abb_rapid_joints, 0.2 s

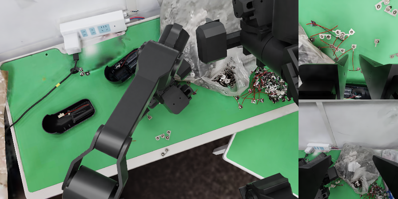R joints 0 70 75 -44 0 1, 355 -230 296, 78 -1 -62, -1 -100 0, 86. L joints -43 132 110 -67 0 111, 327 -80 33, 0 -1 -100, -43 90 -1, 21. Camera 141 2 767, 23 -8 -97, -32 -95 0
T_ROB_R: MoveAbsJ [0.1,69.7,75.0,-43.6,0.2,0.6], vmax, fine, tool0;
T_ROB_R: g_MoveTo 86.0;
T_ROB_L: MoveAbsJ [-43.4,132.2,109.9,-67.2,0.4,111.1], vmax, fine, tool0;
T_ROB_L: g_MoveTo 21.3;

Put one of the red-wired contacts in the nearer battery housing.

T_ROB_L: MoveAbsJ [-44.4,131.8,108.4,-66.3,0.0,116.3], vmax, fine, tool0;
T_ROB_L: g_MoveTo 21.2;
